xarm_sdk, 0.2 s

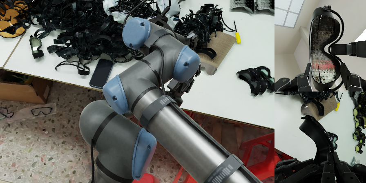R 592 -190 352, 41 -60 -69, 39 -57 72, 3. L 555 -199 307, 63 -43 65, -38 55 74, 49. Camera 74 -30 997, 48 2 -88, 6 -100 1
right.set_servo_cartesian([591.9, -190.2, 352.3, 133.7, -0.2, 34.3])
right.set_gripper_position(27)
left.set_servo_cartesian([555.3, -198.6, 307.4, 48.9, 10.8, 46.7])
left.set_gripper_position(475)

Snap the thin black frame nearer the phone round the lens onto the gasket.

right.set_servo_cartesian([591.3, -190.2, 353.3, 134.6, -0.2, 34.1])
right.set_gripper_position(0)
left.set_servo_cartesian([554.4, -198.5, 308.8, 48.6, 10.7, 46.6])
left.set_gripper_position(95)
